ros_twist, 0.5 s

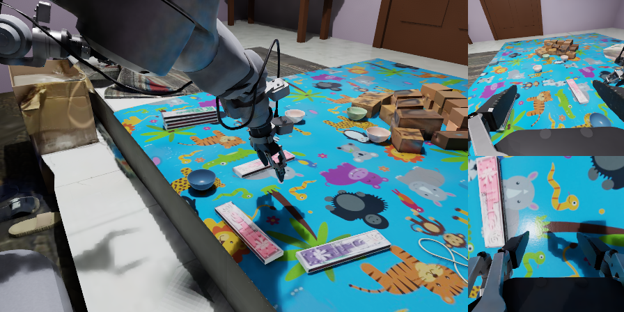R 619 -134 78, 36 6 -93, -7 -99 -9, 72. L 421 205 320, 95 -15 -28, -15 -99 0, 100. Camera 149 -686 530, 47 73 -49, 84 -54 0

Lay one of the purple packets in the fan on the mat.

right_twist: {linear: {x: 0.003, y: -0.275, z: -0.002}, angular: {x: -0.08, y: 0.14, z: -0.16}}
right_gripper: {position: 0.072}
left_twist: {linear: {x: 0.000, y: 0.000, z: 0.000}, angular: {x: 0.00, y: 0.00, z: 0.00}}
left_gripper: {position: 0.100}
